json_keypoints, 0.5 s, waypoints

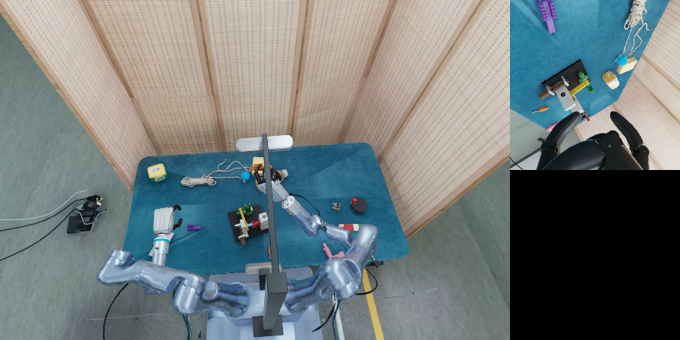R 438 -34 450, 93 30 -21, -11 77 63, 52, tips -36 94 120, -52 132 137, -52 87 95, -55 85 65, -70 83 53. L 357 340 247, 44 -63 -64, 84 5 53, 34, tips 22 98 119, 45 122 139, 38 76 82, 48 74 63, 62 70 51. Camera -181 36 1406, 54 -2 -84, -6 -100 -1
{"right": {"points": [326.5, -70.6, 476.0, 441.8, -61.8, 428.0, 434.1, -6.7, 472.9], "thumb": [-35.8, 93.7, 120.2], "index": [-52.3, 132.2, 136.5], "middle": [-52.4, 86.8, 94.9], "ring": [-55.1, 84.6, 64.8], "little": [-70.4, 82.7, 53.1]}, "left": {"points": [304.4, 415.7, 323.9, 380.4, 341.5, 261.7, 334.5, 338.6, 232.8], "thumb": [22.3, 98.1, 118.6], "index": [44.5, 121.7, 138.7], "middle": [38.2, 75.8, 82.4], "ring": [48.3, 74.5, 63.2], "little": [62.4, 70.3, 51.2]}}

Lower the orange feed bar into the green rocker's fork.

{"right": {"points": [326.6, -70.8, 475.9, 439.2, -42.6, 443.6, 436.9, -26.0, 457.1], "thumb": [-35.9, 93.5, 120.4], "index": [-52.3, 131.9, 136.5]}, "left": {"points": [399.9, 282.1, 395.7, 441.5, 174.7, 353.5, 395.7, 178.0, 330.9], "little": [62.3, 70.3, 51.1]}}
